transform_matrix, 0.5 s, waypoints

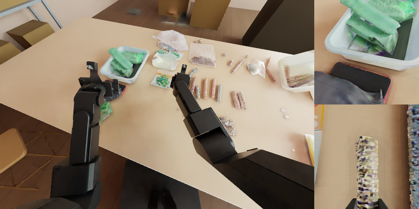R 651 -118 44, 48 -13 -87, -28 -96 0, 17. L 561 265 196, 91 8 -41, 4 -99 -12, 99. Base. Camera 218 25 562, 50 0 -86, -1 -100 0
right matrix: 0.835 -0.277 0.476 0.651 -0.242 -0.961 -0.134 -0.118 0.494 -0.004 -0.869 0.044; gripper: 0.017
left matrix: 0.419 0.035 0.907 0.561 -0.096 -0.992 0.083 0.265 0.903 -0.122 -0.412 0.196; gripper: 0.099
base: 0.000 0.000 0.000

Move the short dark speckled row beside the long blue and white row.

right matrix: 0.829 -0.286 0.481 0.657 -0.247 -0.958 -0.143 -0.122 0.502 -0.001 -0.865 0.032; gripper: 0.002
left matrix: 0.419 0.035 0.907 0.561 -0.096 -0.992 0.082 0.265 0.903 -0.122 -0.413 0.196
